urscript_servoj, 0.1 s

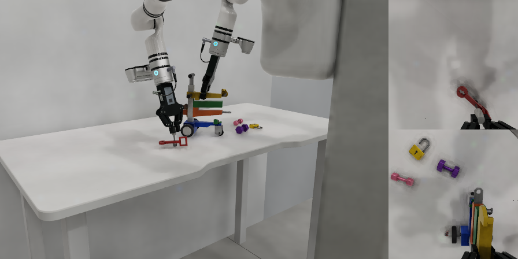R joints 77 92 -150 -78 -107 -61 40, 378 -8 135, 22 18 -96, -59 80 2, 18. L joints -69 -104 137 26 -89 -83 -23, 316 161 60, -30 -5 -95, 6 -100 4, 12. Camera -465 763 318, 73 -63 -26, -65 -76 0
servoj([1.3369, 1.6096, -2.6152, -1.3555, -1.8713, -1.0709, 0.7017]) # right
rq_move(182) # right
servoj([-1.2075, -1.8182, 2.3981, 0.4545, -1.5498, -1.4436, -0.4037]) # left
rq_move(204) # left

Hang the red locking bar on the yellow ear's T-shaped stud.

rq_move(255) # right
servoj([-1.1845, -1.7412, 2.3864, 0.6022, -1.5593, -1.4758, -0.4816]) # left
rq_move(255) # left
